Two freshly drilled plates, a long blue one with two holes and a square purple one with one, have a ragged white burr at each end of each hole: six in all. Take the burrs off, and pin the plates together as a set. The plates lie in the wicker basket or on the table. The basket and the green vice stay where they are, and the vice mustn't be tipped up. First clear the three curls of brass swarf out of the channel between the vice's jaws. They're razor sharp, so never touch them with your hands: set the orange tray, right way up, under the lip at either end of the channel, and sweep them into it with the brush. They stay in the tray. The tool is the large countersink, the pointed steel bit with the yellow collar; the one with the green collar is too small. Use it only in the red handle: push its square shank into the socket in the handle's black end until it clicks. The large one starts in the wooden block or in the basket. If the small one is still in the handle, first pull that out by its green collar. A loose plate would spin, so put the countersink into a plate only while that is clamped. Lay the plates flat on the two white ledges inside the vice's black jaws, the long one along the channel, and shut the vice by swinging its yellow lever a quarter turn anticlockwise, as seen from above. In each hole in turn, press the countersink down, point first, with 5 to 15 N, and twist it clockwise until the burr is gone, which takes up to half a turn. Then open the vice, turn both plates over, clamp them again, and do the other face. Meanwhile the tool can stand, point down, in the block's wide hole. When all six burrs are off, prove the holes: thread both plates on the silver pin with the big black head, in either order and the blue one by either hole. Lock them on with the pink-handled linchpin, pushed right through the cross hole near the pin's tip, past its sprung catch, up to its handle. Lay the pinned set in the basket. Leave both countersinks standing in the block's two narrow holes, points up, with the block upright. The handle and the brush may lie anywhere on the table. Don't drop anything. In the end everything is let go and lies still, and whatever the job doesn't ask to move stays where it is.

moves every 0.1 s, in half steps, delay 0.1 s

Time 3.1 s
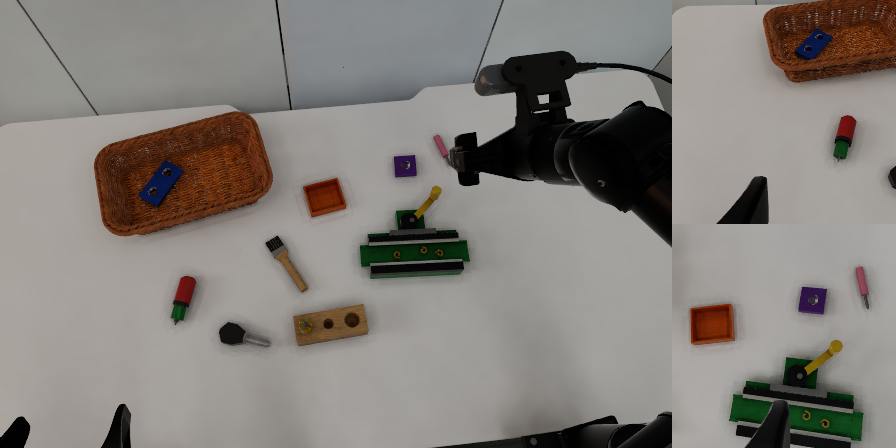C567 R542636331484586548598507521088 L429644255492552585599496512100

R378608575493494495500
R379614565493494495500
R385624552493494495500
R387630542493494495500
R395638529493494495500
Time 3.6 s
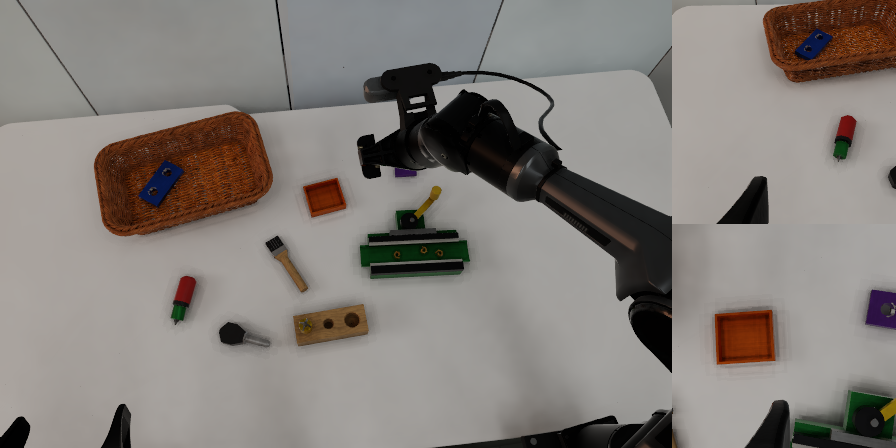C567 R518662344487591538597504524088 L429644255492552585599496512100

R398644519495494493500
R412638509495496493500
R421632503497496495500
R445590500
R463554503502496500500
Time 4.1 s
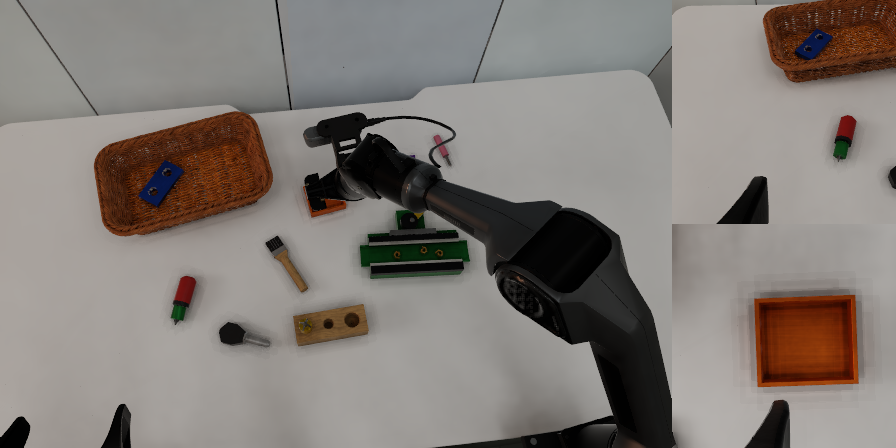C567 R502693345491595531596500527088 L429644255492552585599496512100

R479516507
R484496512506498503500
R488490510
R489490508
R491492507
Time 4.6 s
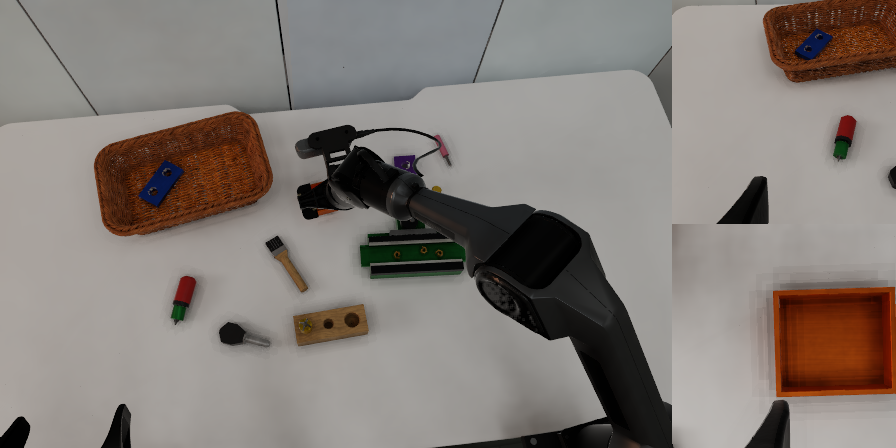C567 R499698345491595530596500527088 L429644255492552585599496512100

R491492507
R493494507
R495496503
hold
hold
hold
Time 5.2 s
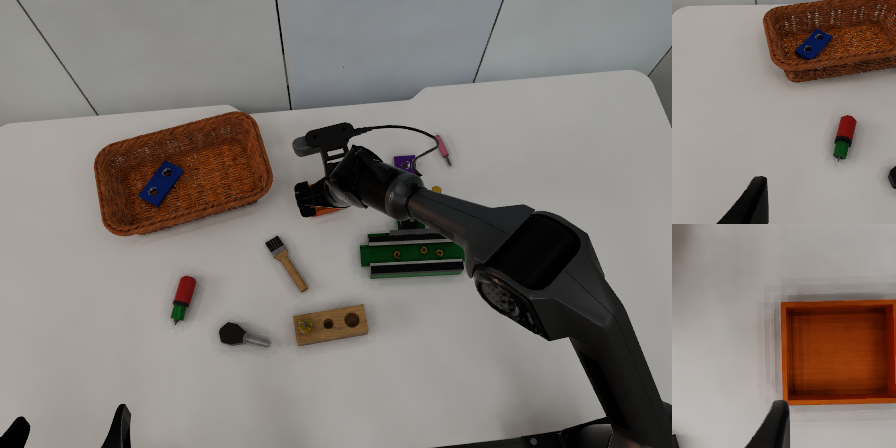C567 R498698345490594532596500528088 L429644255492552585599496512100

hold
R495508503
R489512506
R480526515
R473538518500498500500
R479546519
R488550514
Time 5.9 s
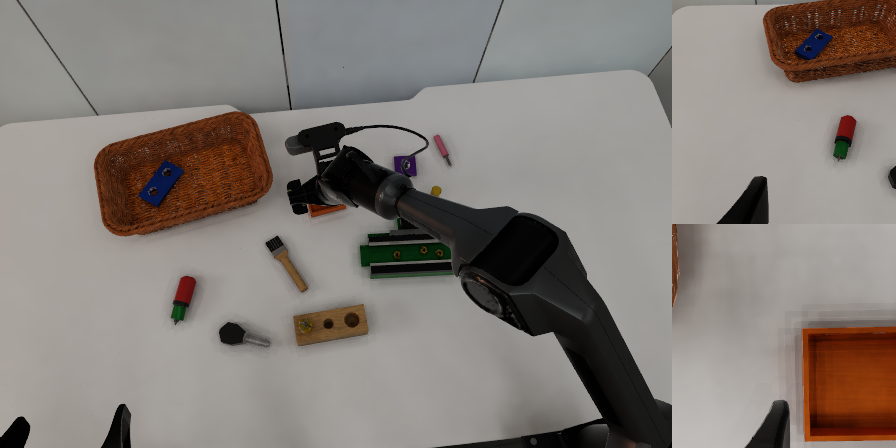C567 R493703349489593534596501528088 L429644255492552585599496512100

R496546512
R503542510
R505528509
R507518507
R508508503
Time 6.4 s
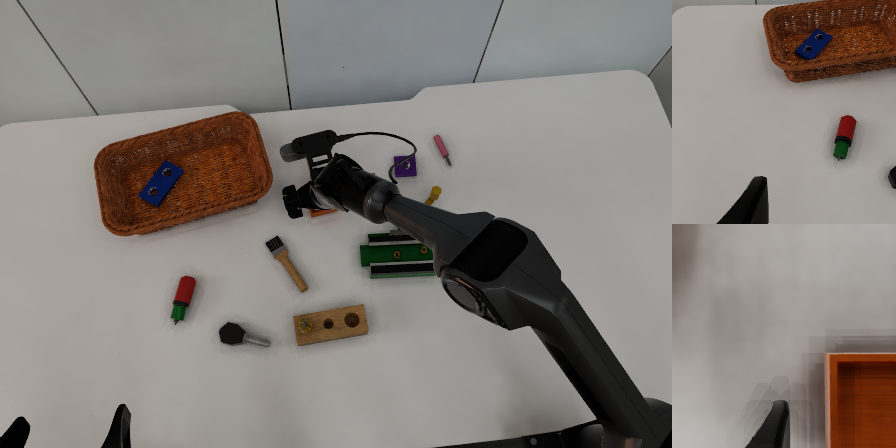C567 R491711351489594533595501530088 L429644255492552585599496512100

R510502501
R510502501
R510502501
R510502501
R510502499
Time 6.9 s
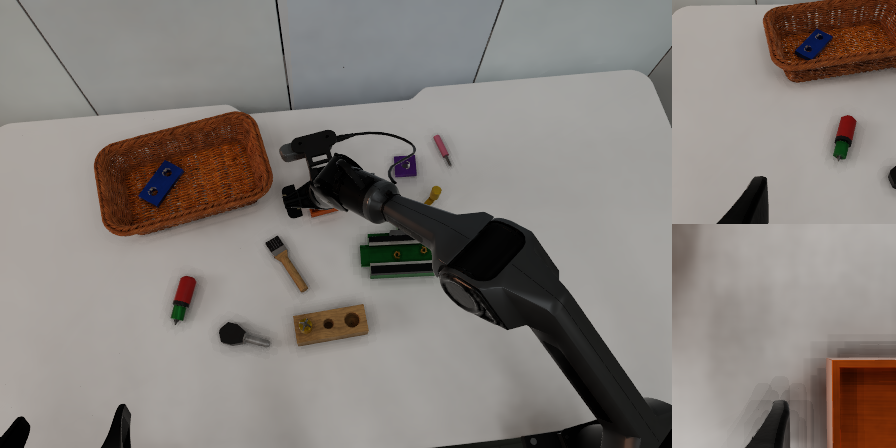C567 R492711351489594533596501530088 L429644255492552585599496512100

R506502499498502498460
R502502498500502500460
R500500498500502500460
R500500498500500500460
R500500498500500500460
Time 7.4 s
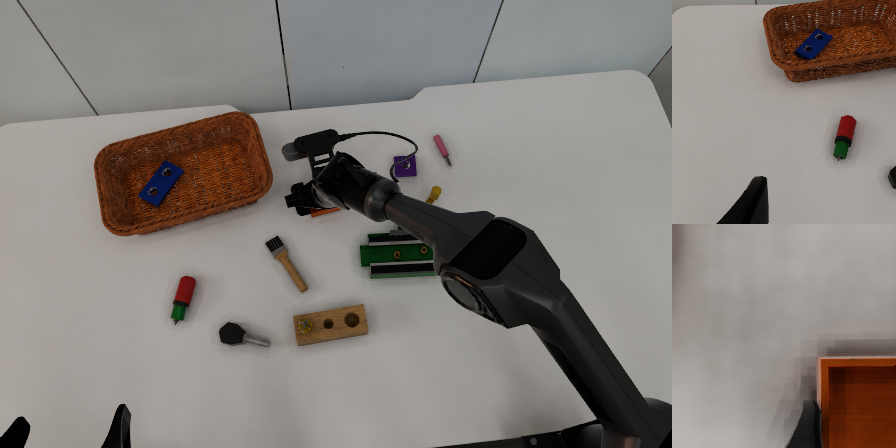C567 R492711351490594532596500529066 L429644255492552585599496512100

R500500500500500500460
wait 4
R500494500
R500490500
R500470498
R500448498
R500438486498482498490
R500436474495466495490
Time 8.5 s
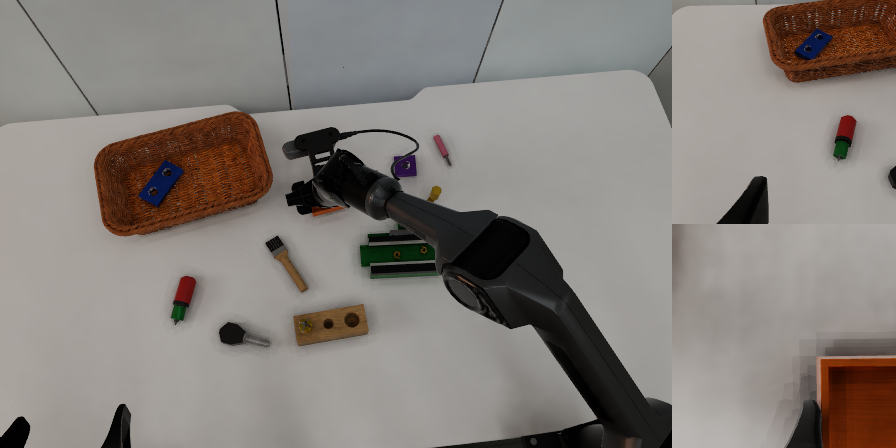C567 R493707351491594532595500530066 L429644255492552585599496512100

R501458450491434493490
R504482428489412490490
R510496417491396493490
R510498417494392499490
R510490421501392508490
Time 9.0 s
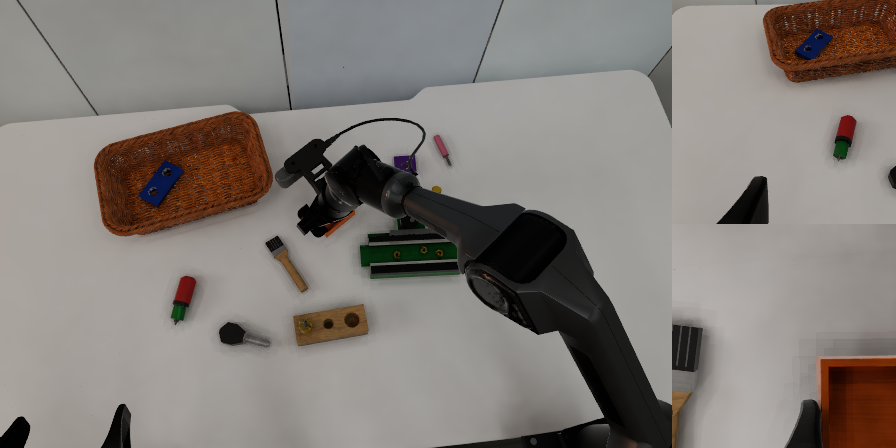C567 R496704336483598513564501577066 L429644255492552585599496512100

R509484425504392513490
R510482431510402516490
R511480437512410518490
R506482458512438516490
R501484478510460514490
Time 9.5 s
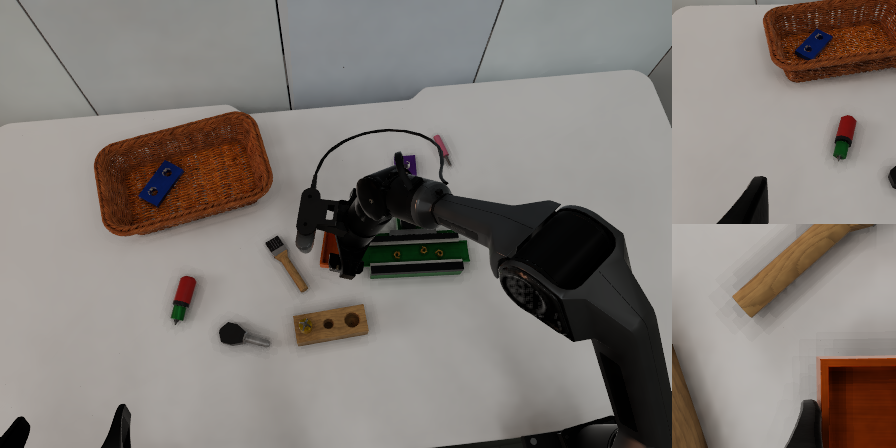C567 R499702321471596498507504600066 L429644255492552585599496512100

R496486497507482509490
R497488506505492507490
R497490508505498505490
R497490508
R495490507
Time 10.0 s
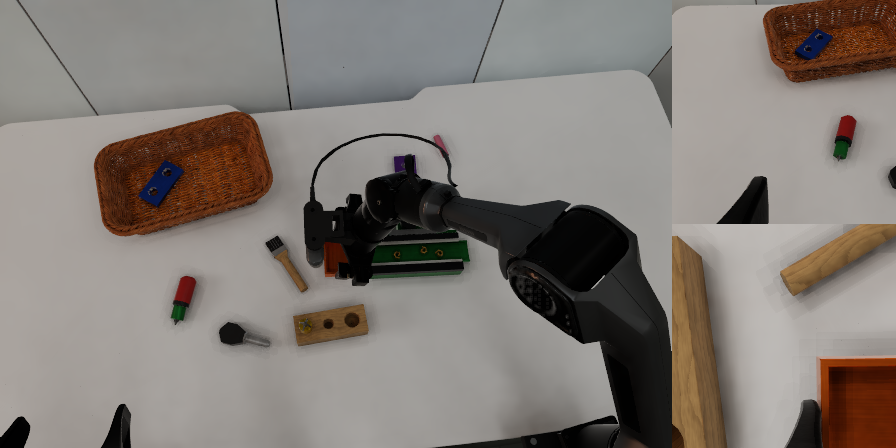C567 R499701319468595496494502600066 L429644255492552585599496512100

R495490507
R497492506
R497494504
hold
hold
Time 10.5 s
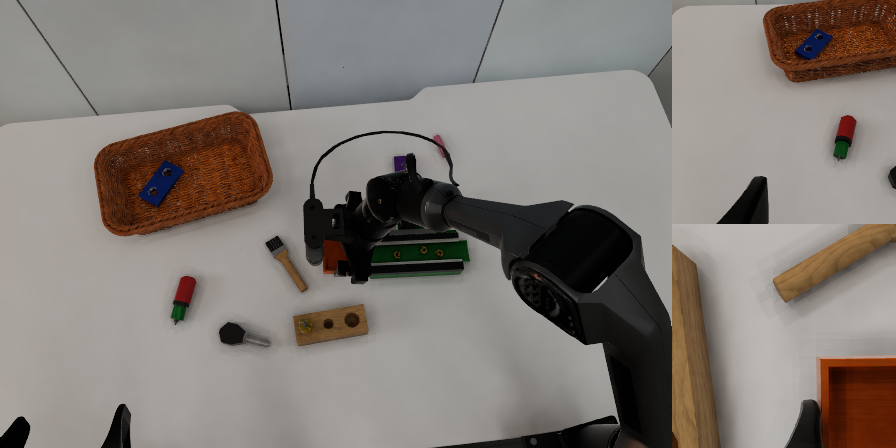C567 R499700319466594498494500600066 L429644255492552585599496512100

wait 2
R500510500
R500516500499500504490
R498536500499500508490
R498554498499500510490
R499562496499500508490
R501560496
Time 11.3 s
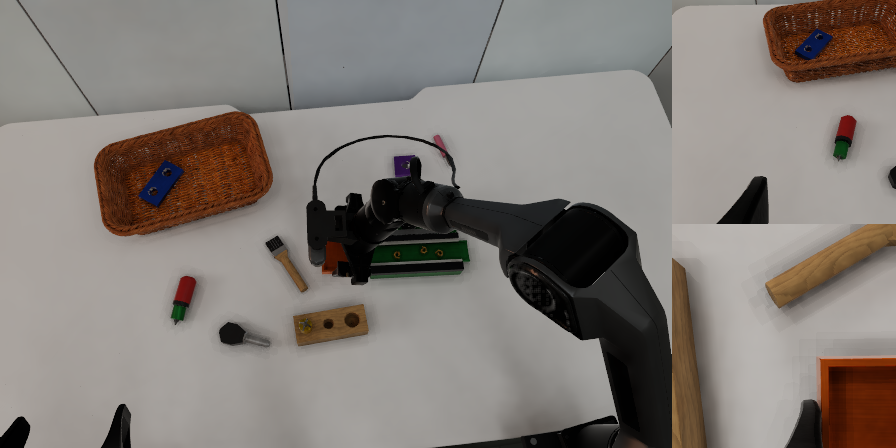C567 R498705320461592499495499600066 L429644255492552585599496512100

R501542496
R503528496
R503518496
R505516497
R511516496
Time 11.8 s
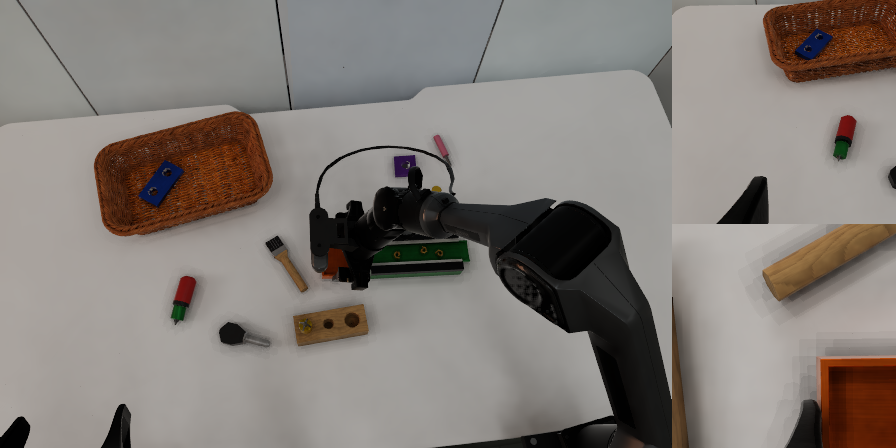C567 R498709320460592499495498600066 L429644255492552585599496512100

R519514497
R525514496
R527512498
R518506499
R514506498
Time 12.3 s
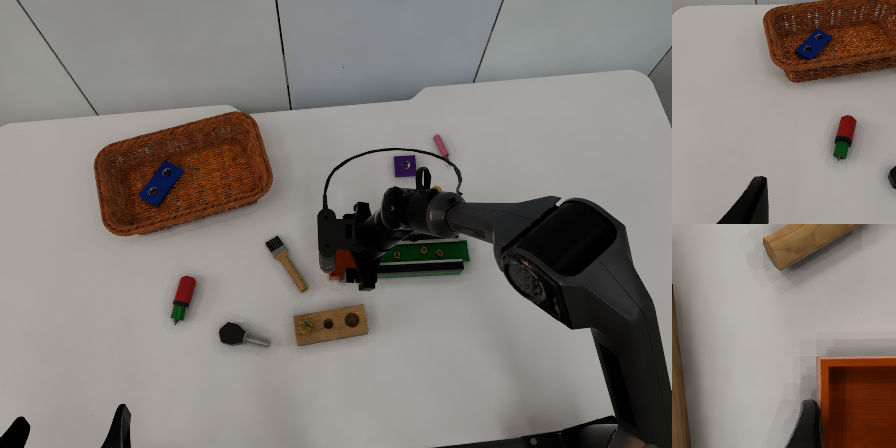C567 R502710320460592499495499600066 L429644255492552585599496512100

R508506497
R505506497
R505506497
R505506495
R503506496
R503506496
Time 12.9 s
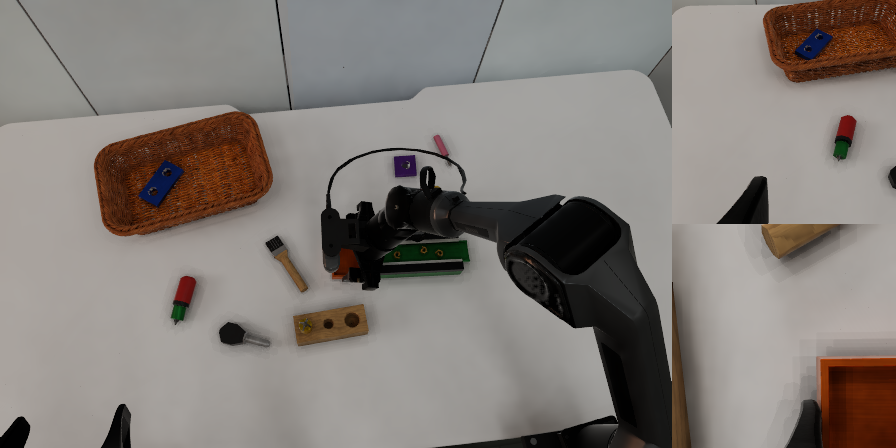C567 R502710320460592499495499600066 L429644255492552585599496512100

R503506496
R503506496
R503506496
R503504496
R503504496
R503504496
R502504498
R502504498
R502504498
R502504498
R502504498
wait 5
R500502498500500500523
R500502498500500500523
R500502498500500500520
R495494505
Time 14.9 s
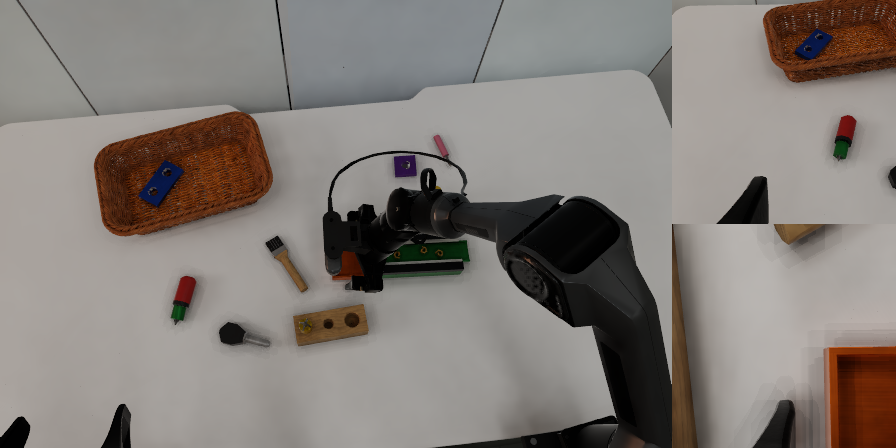C567 R503712319461592498494500600087 L429644255492552585599496512100

R493494503
R494494501
R494494501
R497488504
R501482504
R512462504
R520440503
R520430503500504500500
R518430501496508497500
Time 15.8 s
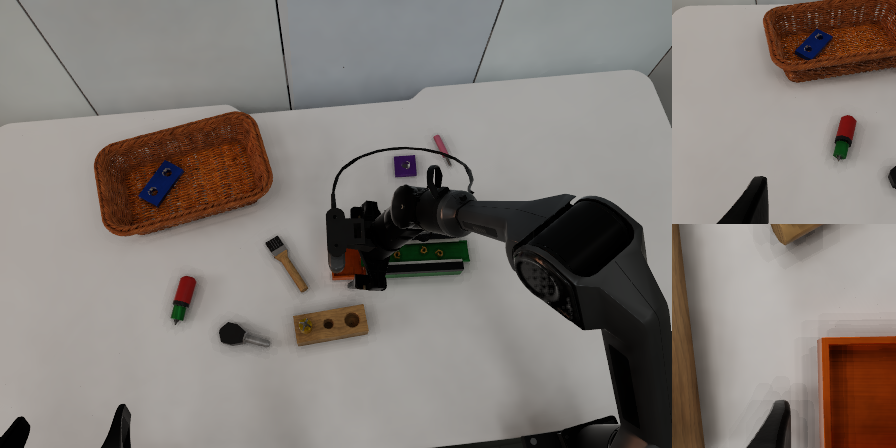C567 R505706320460592500495498600088 L429644255492552585599496512100

R500452488489524492500
R483472477484538486500
R466484471483554481460
R450484468485564482460
R443482475490570482461
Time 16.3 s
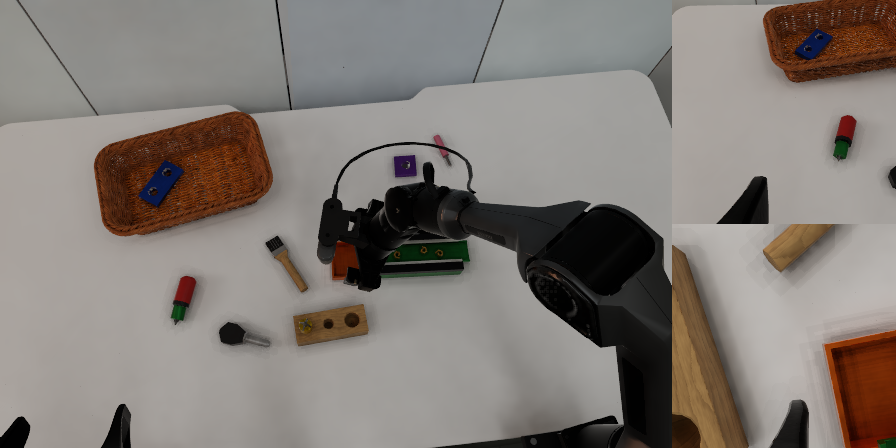C567 R503701316470595501522506597055 L429644255492552585599496512100

R444482480494574485480
R446482482500578488493
R446480482503580492500
R446476484506576499500
R446474484510572503500
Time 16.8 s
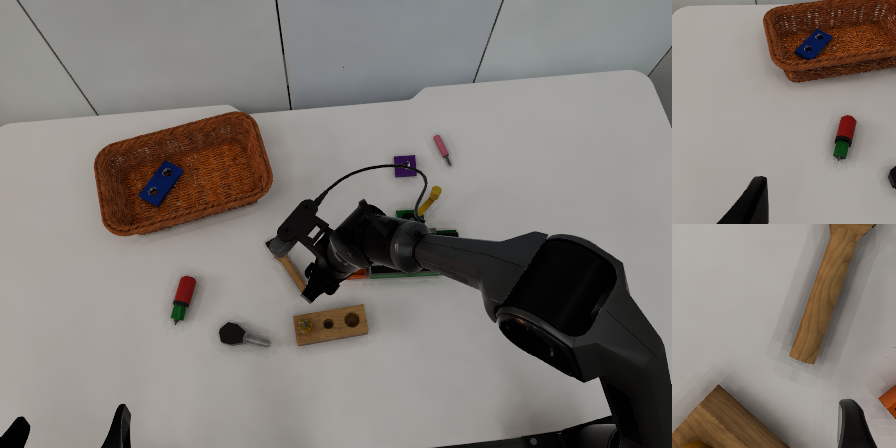C567 R492699311482598512568503573036 L429644255492552585599496512100

R459478492510552503500
R472482498508534503500
R486486502504516503500
R493488505502508500500
R495488505
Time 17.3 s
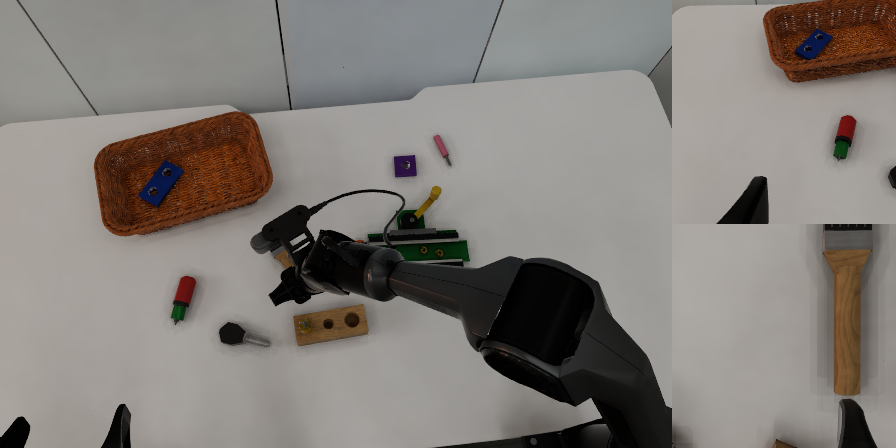C567 R487698309485597520583501556036 L429644255492552585599496512100

R495488505
R495488507
R495488507
R495492505
R498494502
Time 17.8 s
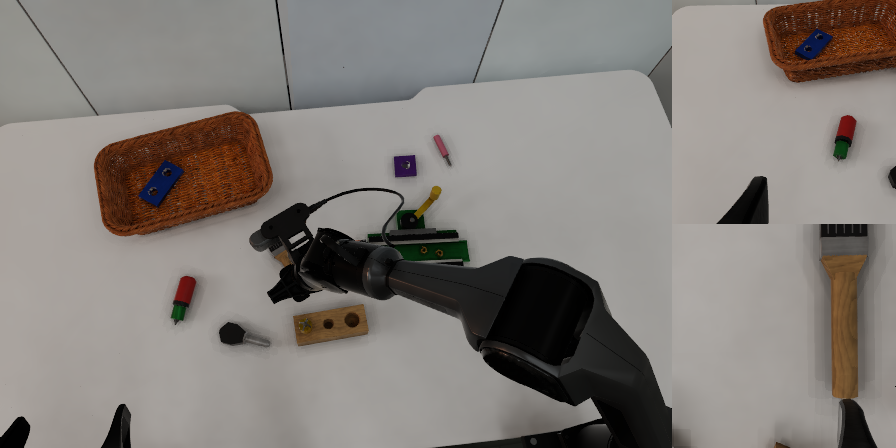C567 R487697310485597521583501555036 L429644255492552585599496512100

hold
hold
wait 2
R494506501
R488512500
R479530503
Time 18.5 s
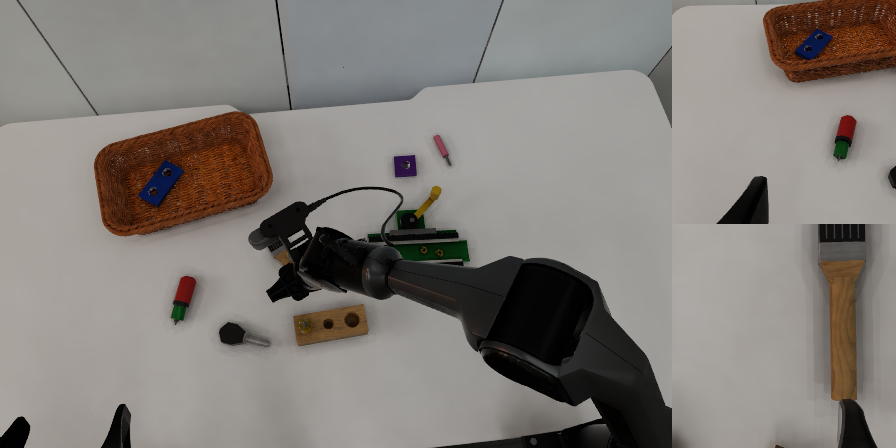C567 R486697310485597521583501555036 L429644255492552585599496512100

R475548504
R477556507
R480556509
R484550512
R486542512
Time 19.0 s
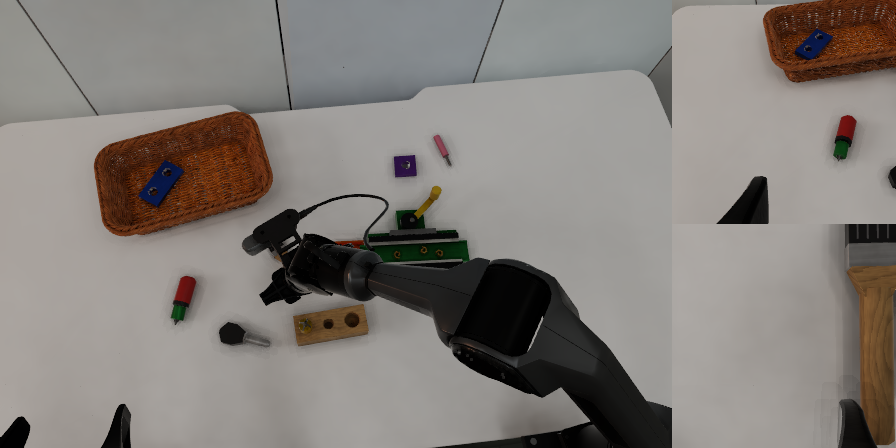C567 R483706311487597520583499555036 L429644255492552585599496512100

R488530510503500507500
R490518511503502507500
R493510509
R495506507
R495504505
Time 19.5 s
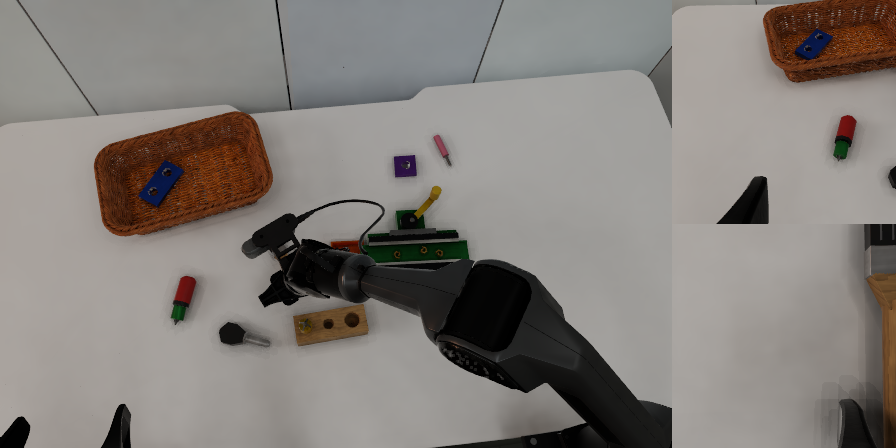C567 R482711311486597521584500555036 L429644255492552585599496512100

R495502505
R495502505
R497502506
R497502504
hold
hold
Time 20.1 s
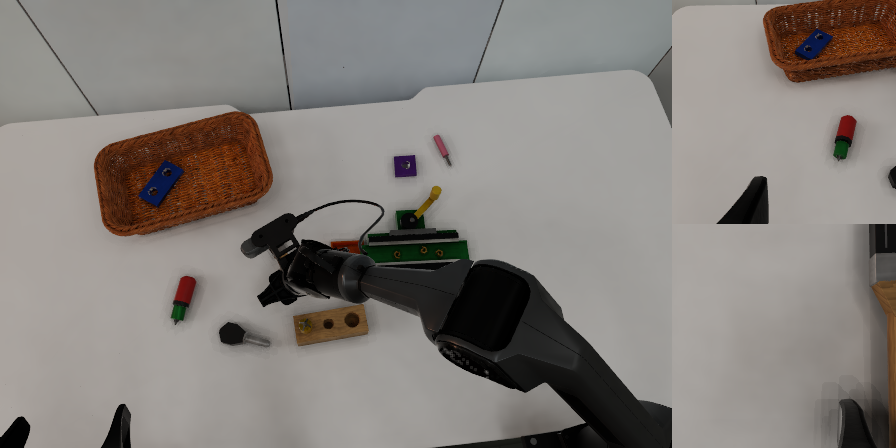C567 R481711312485596522583501555036 L429644255492552585599496512100

hold
hold
hold
R502500500498500498464
R502500498498500498464
R502500498500500498478
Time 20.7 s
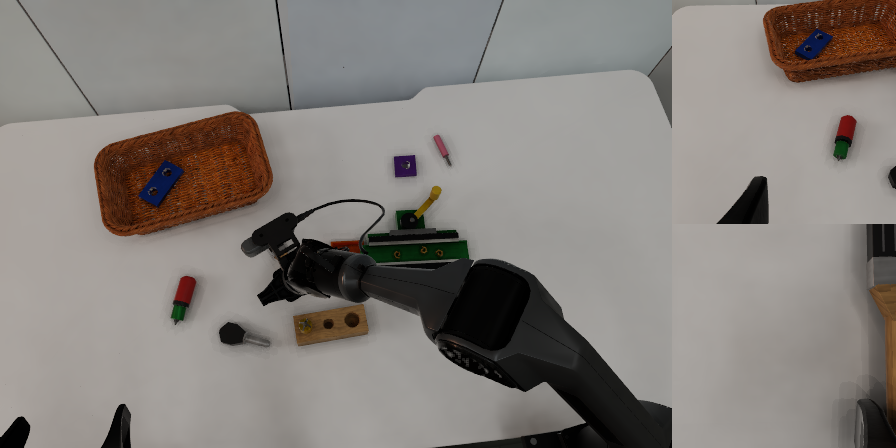C567 R481711312485596522584501555013 L429644255492552585599496512100

R500500498500500498487
R500500498498500500487
R500500498498498500487
hold
hold
hold
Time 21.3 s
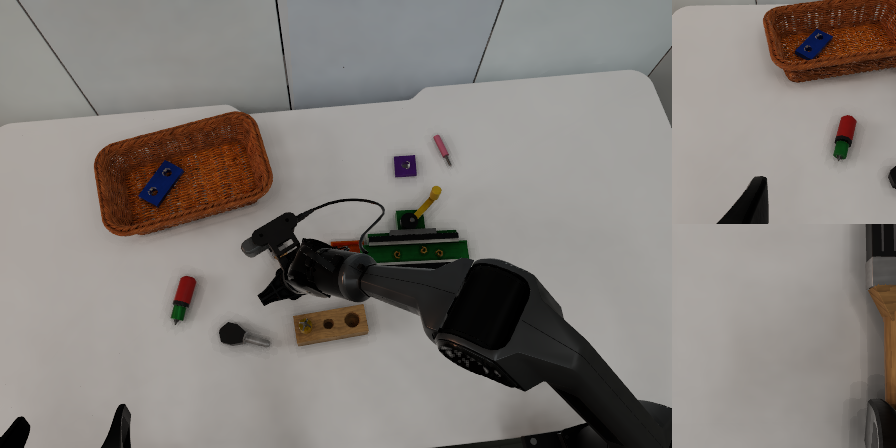C567 R481711312485596522583501556013 L429644255492552585599496512100

hold
R500494500
R500488500
R502464500
R504440501500502502490
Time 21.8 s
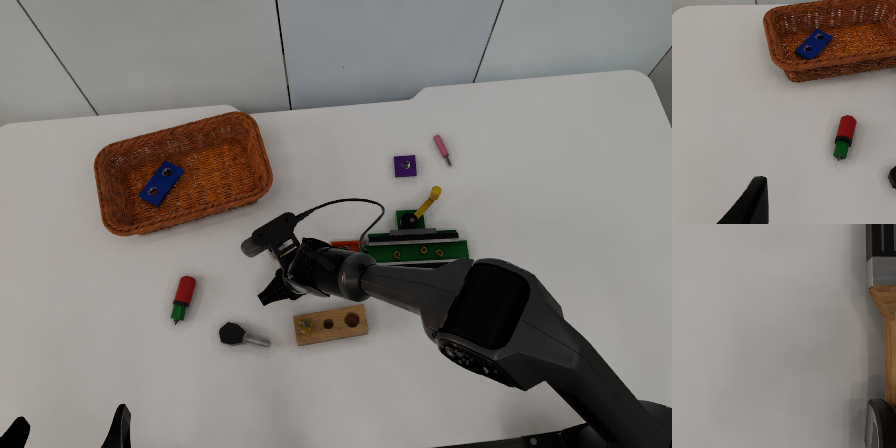C567 R481711312485597521583501556013 L429644255492552585599496512100

R531412511491520505490
R560400519481536507490
R608404522464562513490
R642414521449580517490
R654430508438594521490
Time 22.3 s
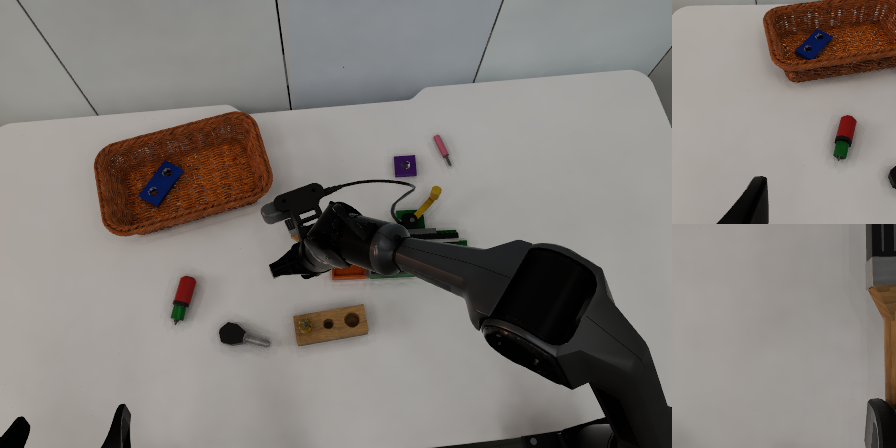C567 R494693316484598510595513529013 L429644255492552585599496512100

R648440497434598525490
R628450484431600530490
R612458480430600534490
R593468483430600536490
R580474490430600538490
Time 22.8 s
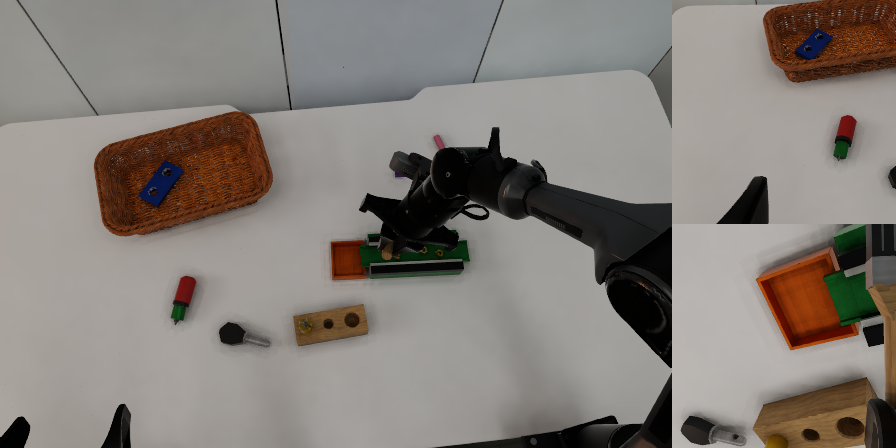C567 R519683316464592486587527459013 L429644255492552585599496512100

R570482504431600541490
R565486513433600543490
R559492525439594542490
R556498532446590539490
R539504524459564528490
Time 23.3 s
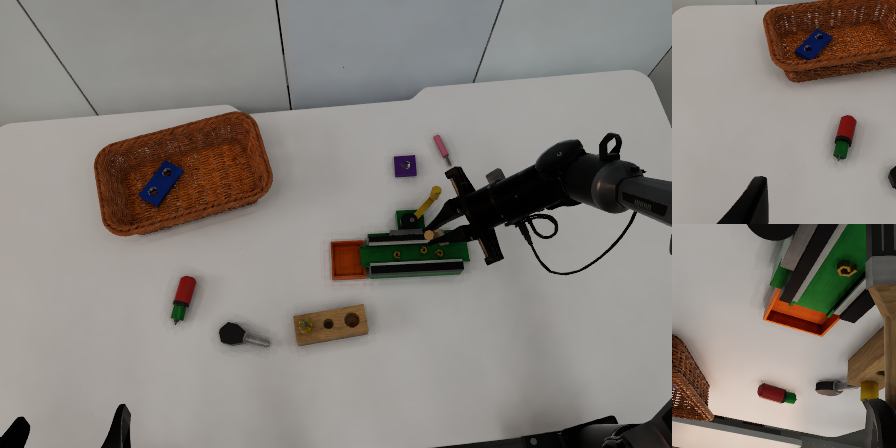C567 R534680320430570488530514406013 L429644255492552585599496512100

R525508512471542520490
R508506497482520510490
R500504488489508506490
R498504486492502503490
R498504486492500503490
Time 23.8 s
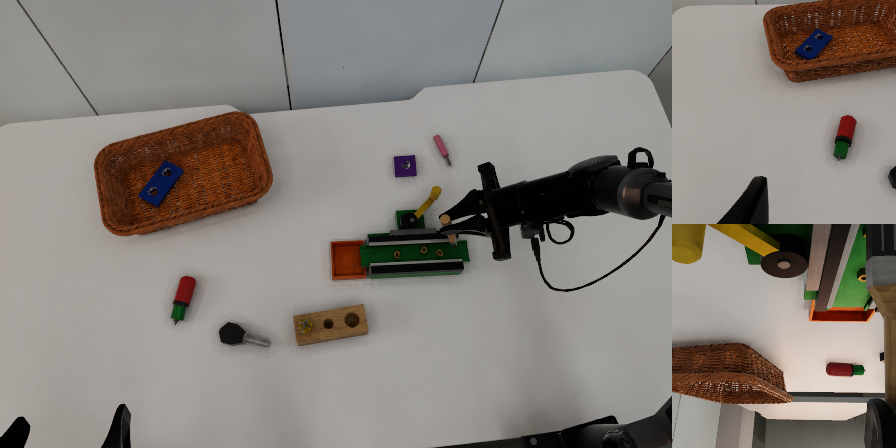C567 R539680324421562498505503400014 L429644255492552585599496512100

R498504486492500501490
R498504486492500501490
R498504488494500501490
R499502492
R499502496
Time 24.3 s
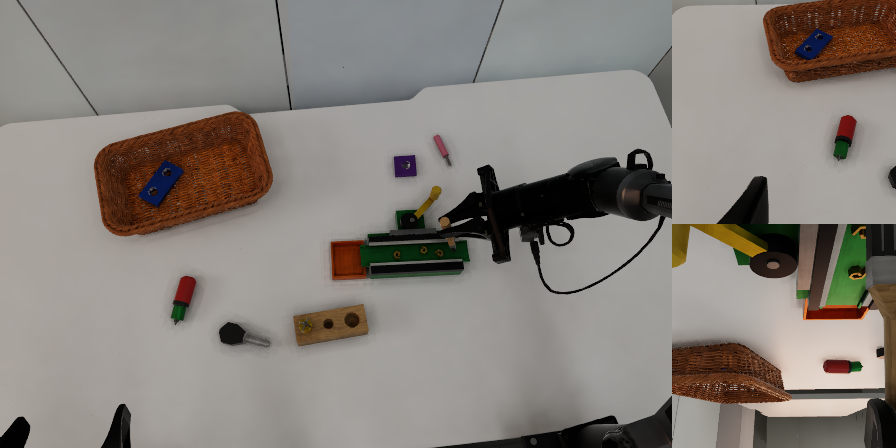C567 R539680323421561496505500400014 L429644255492552585599496512100

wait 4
R500506500
R500514500
R500526500
R502536502
R501532504
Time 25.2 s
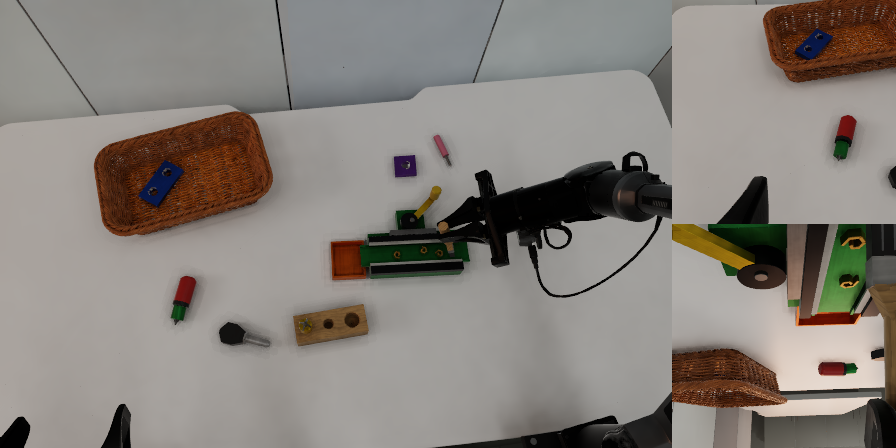C567 R538683322421560494506498400014 L429644255492552585599496512100

R503524507502502500490
R503514508
R505514507
R497514506
R489514504
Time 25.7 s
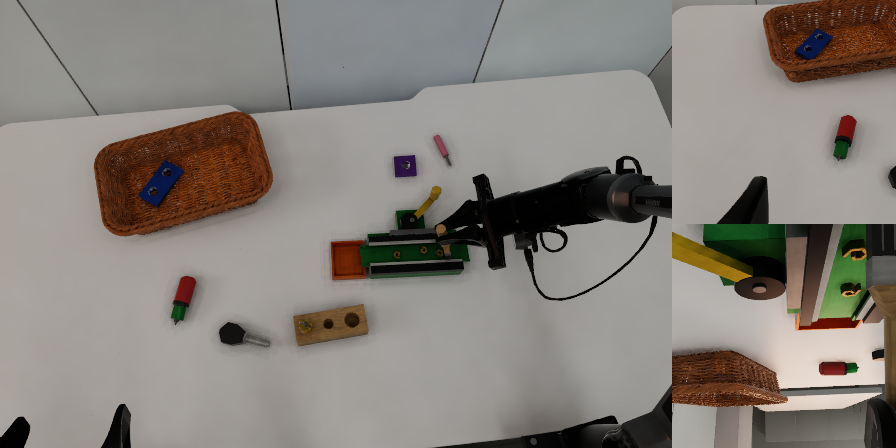C567 R538685322419559494505498400014 L429644255492552585599496512100

R471514504
R453512501
R439504499
R433500500
R431500500
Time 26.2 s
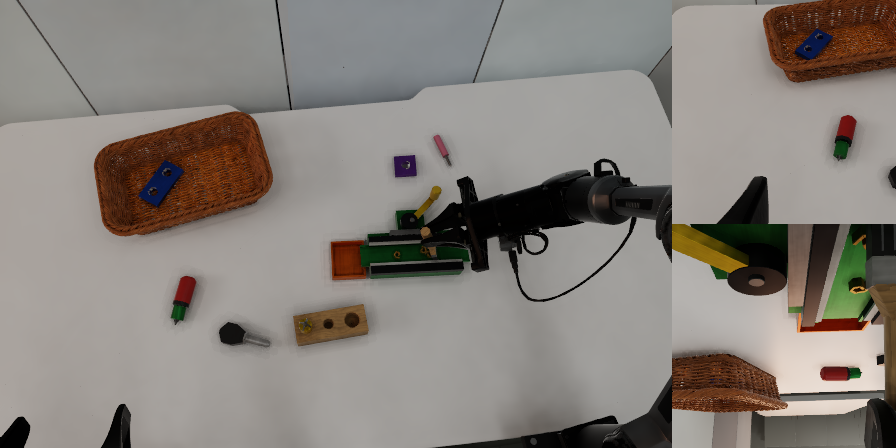C567 R530687322420560495506499400013 L429644255492552585599496512100

R429500502
R429498502
R427498501
R427498501
R427498501
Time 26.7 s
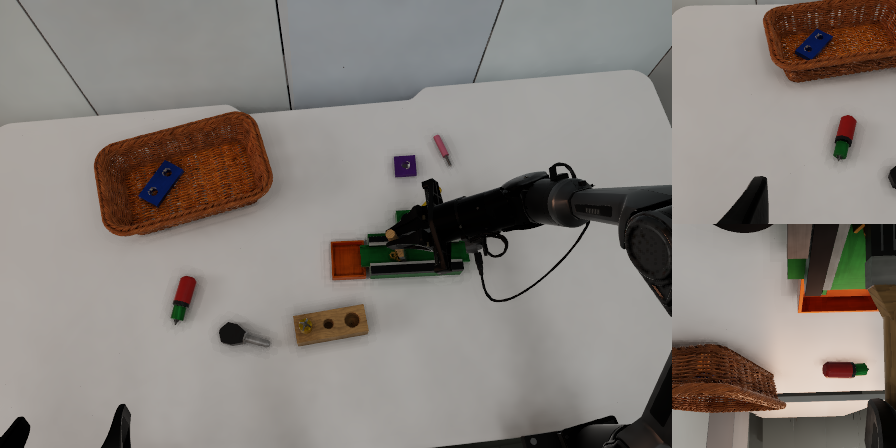C567 R518687321421561495506499400013 L429644255492552585599496512100

R433498502
R437498501
R443498502500504502490
R447498502
R455498504
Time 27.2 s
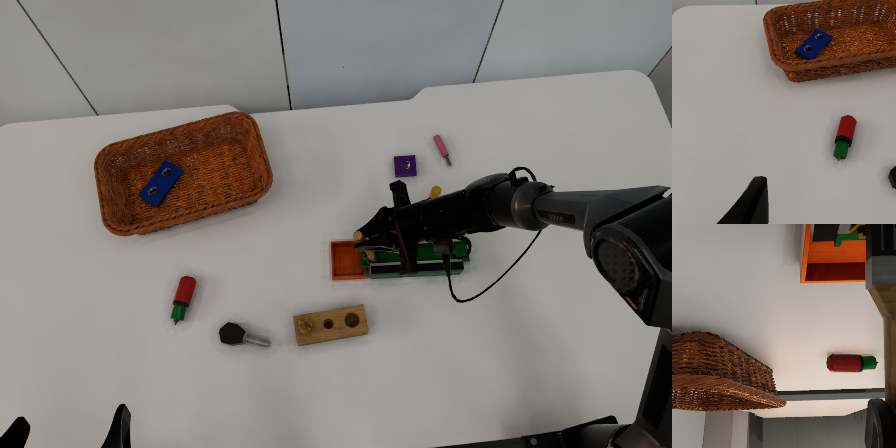C567 R506687320420560495506499400013 L429644255492552585599496512100

R461498502
R473498504
R481496503
R489484504
R495470505
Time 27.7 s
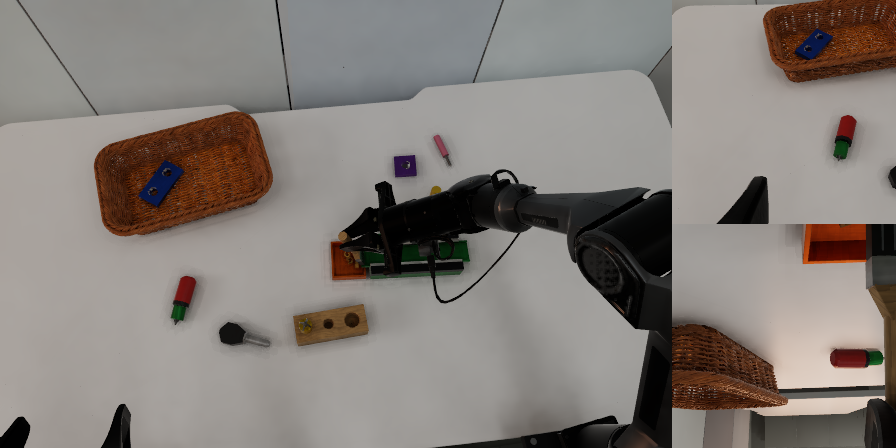C567 R501687320420560495505498400013 L429644255492552585599496512100

R501452504
R507434505
R509440505
R507454505
R505470507
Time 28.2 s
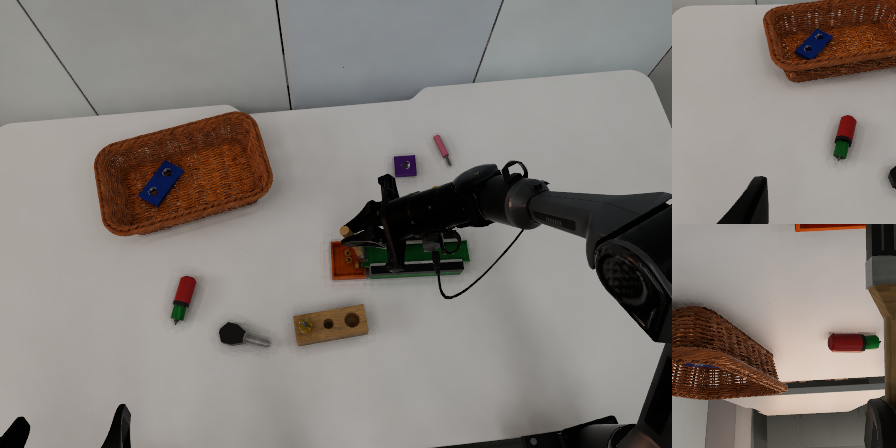C567 R502679320421561494505497400014 L429644255492552585599496512100

R503480508
R501484508
R499484506
R499484508
R499484508
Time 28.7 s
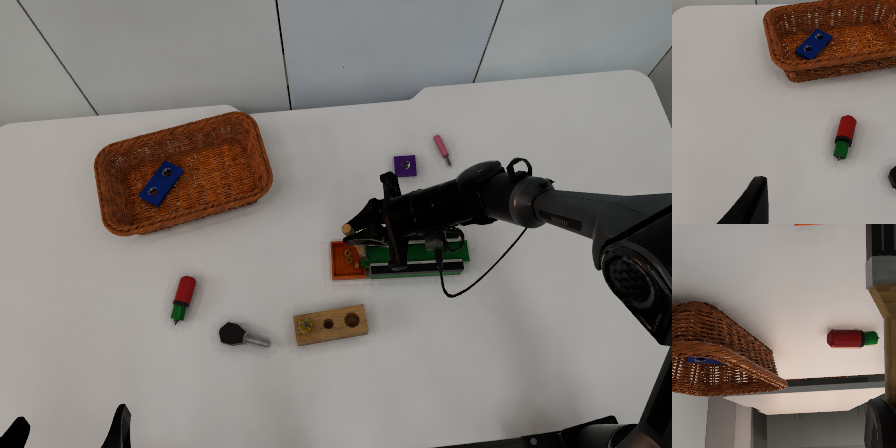C567 R502679320421561494505497400014 L429644255492552585599496512100

R499486506
R499490506
R499494504
R499498504
hold
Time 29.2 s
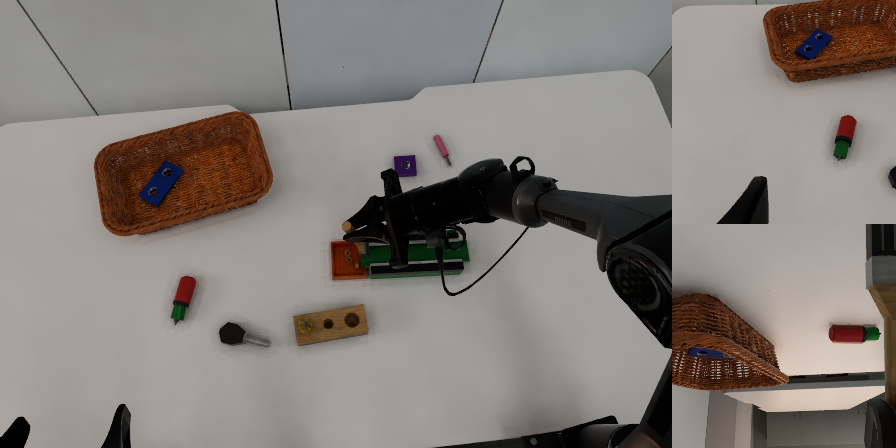C567 R502677320420560495505498400014 L429644255492552585599496512100

hold
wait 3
R512494504513494496490
R523486509524488491490
R555478524552470479490
R584476536574458466490
